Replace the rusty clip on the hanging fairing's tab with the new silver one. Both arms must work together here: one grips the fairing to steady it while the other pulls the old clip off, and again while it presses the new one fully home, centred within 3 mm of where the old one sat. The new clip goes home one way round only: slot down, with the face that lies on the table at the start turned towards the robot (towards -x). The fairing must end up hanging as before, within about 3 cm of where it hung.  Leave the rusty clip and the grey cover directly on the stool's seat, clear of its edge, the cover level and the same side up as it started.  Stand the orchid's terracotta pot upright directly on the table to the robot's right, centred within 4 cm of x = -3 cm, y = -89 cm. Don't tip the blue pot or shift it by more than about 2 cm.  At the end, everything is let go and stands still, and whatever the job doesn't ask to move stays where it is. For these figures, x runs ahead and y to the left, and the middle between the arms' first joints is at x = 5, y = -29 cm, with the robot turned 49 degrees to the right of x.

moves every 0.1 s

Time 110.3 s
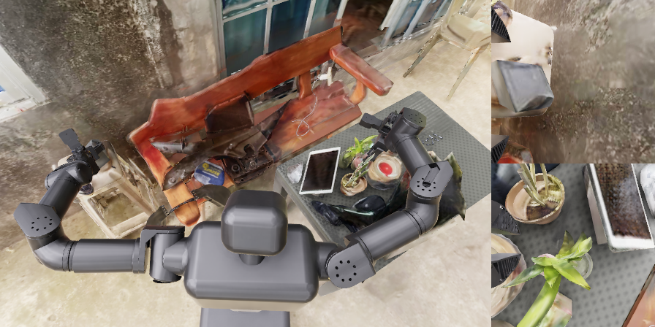C561 R638768410490599496549508587022e628689330 L335766414455565561581500559095e377693298

hold
hold
hold
hold
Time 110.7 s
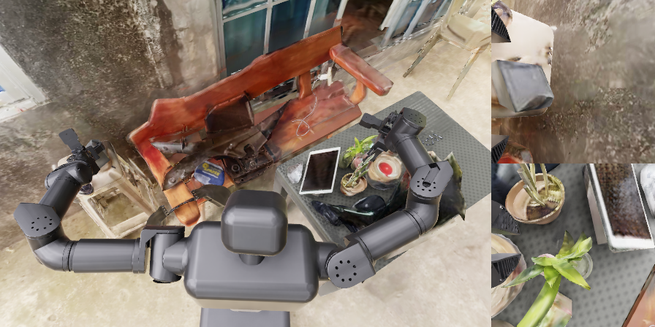C561 R638768410490599496549508587022e628689330 L335766414455565561581500559095e377693298

hold
hold
hold
hold
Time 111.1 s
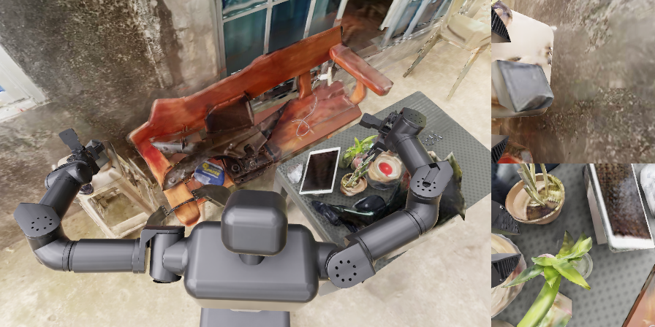C561 R638768410490599496549508587022e628689330 L335766414455565561581500559095e377693298

done
